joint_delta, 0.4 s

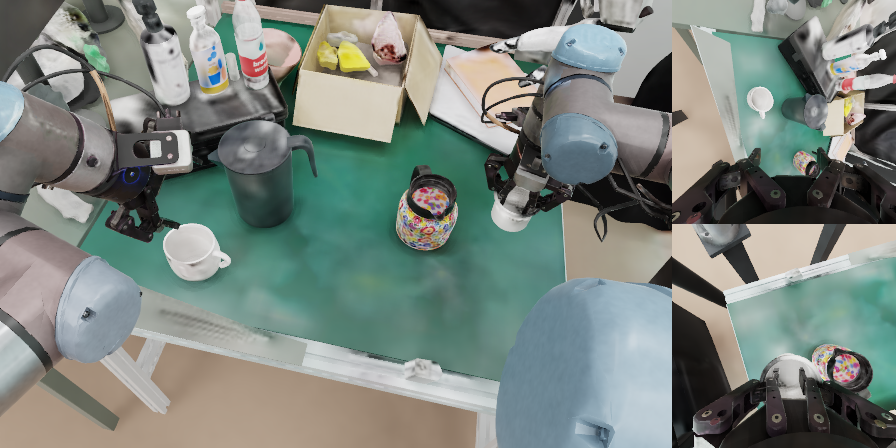R joints 73 -87 109 -111 -90 13, 502 -320 191, -1 0 -100, 50 87 0, 34. L joints 61 -114 125 -134 -96 87, 435 188 318, 41 -34 -84, 78 -35 52, 87. Camera -3 -7 858, 58 -2 -82, -1 -100 1

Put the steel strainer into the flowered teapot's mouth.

R635620361518500537518 L500500500500500500501
